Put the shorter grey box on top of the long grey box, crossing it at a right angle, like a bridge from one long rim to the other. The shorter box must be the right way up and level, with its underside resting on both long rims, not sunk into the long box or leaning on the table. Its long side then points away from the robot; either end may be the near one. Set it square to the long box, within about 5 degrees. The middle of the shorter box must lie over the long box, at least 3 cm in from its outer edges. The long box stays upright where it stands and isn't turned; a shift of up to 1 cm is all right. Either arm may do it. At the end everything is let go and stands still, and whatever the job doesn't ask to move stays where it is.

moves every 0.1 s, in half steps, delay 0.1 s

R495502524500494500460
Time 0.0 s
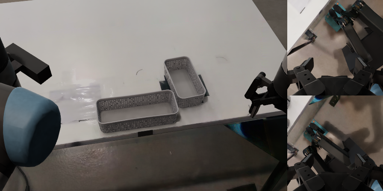C551 R562642346498600499577501437085 L438640337501600502579501439085

R489502549500486500460
R479510593500474502460
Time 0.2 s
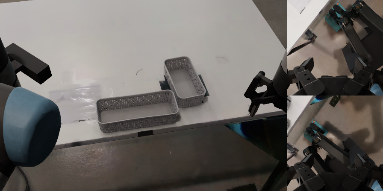C551 R561642350498600499579501439069 L438640337501600502579501439085

R471518617502466504471
R466534638502460504487
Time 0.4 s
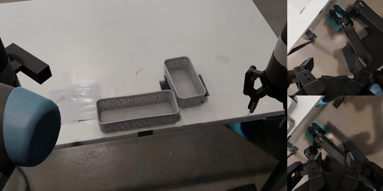C551 R559643360497600499585502447044 L438640337501600502579501439085

R464542642502458504495
R464554644502458502500
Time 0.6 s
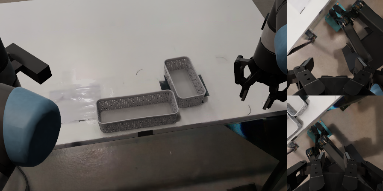C551 R556647373496600500591503459040 L438640337501600502579501439085

R464558642502456502500
R466568636502456502500
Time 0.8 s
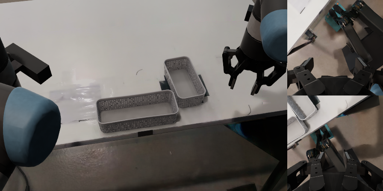C551 R553652386495600500596504471040 L438640337501600502579501439085

R466572634500456504500
R466580632500458504500
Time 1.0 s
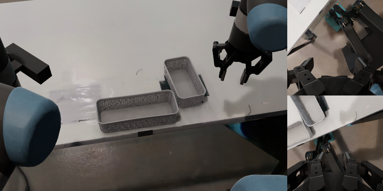C551 R550658398494600500599505485040 L438640337501600502579501439085

R466582630500458504500
R467590626502458504500
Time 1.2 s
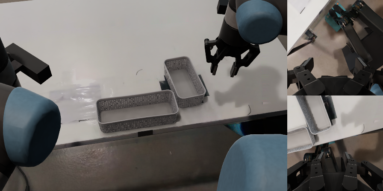C551 R547665410493600499600507498040 L438640337501600502579501439085

R467592624502456504500
R469596616502462502500
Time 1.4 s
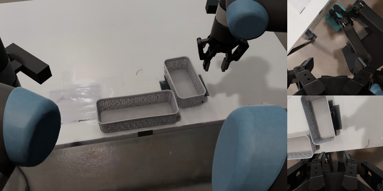C551 R545674422492600499599508511040 L438640337501600502579501439085

R472596611500468502500
R477584583500482502500
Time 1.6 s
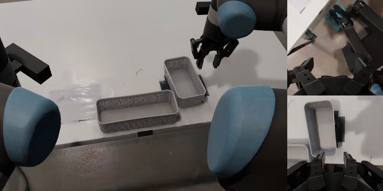C551 R542682432492600499597508521040 L438640337501600502579501439085

R480568563500492500500
R488538529
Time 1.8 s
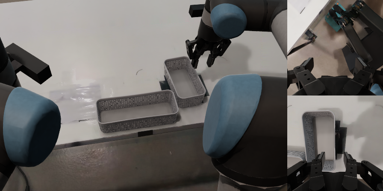C551 R541688438491600498597509525040 L438640337501600502579501439085

R493518514
R496504498
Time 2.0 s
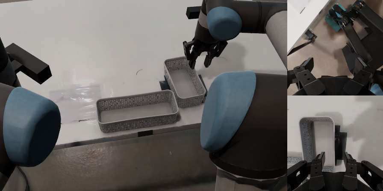C551 R540690440492600499597508524040 L438640337501600502579501439085

R496502498
R498502498
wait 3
R498520498
R498538496
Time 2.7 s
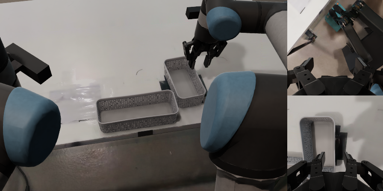C551 R540691440492600498597508525040 L438640337501600502579501439085

R496560496
R494570496
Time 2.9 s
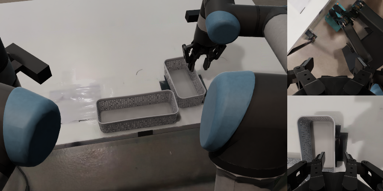C551 R540695440492600498597508525040 L438640337501600502579501439085

R494566498
R496552498
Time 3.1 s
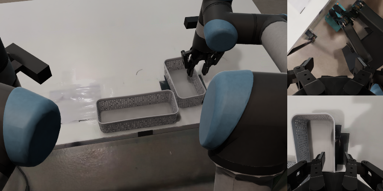C551 R539702440492600498597508525040 L438640337501600502579501439085

R496536498
R496532498
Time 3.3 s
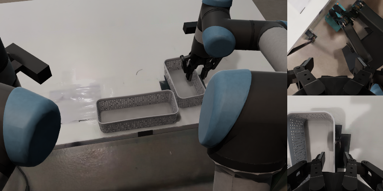C551 R539705440492600498597508525040 L438640337501600502579501439085

R498520498498500502460
R500510498498500502460
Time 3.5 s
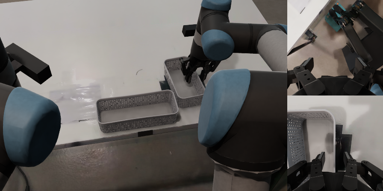C551 R539707440492600498597508525039 L438640337501600502579501439085

R500502498500500500461
R502500500500500500476
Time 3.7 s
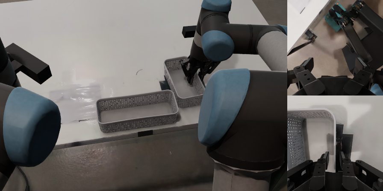C551 R539707439491600498596509525008 L438640337501600502579501439085

R502500500500500500492
hold
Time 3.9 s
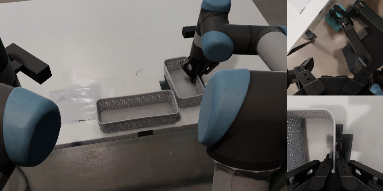C551 R539707439491600498596509525004 L438640337501600502579501439085

hold
hold
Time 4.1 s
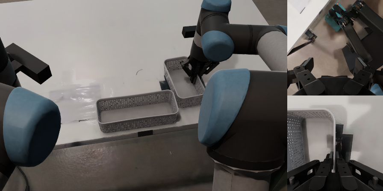C551 R539707439492600498596509525004 L438640337501600502579501439085

R500480500
R500460500
R500424500
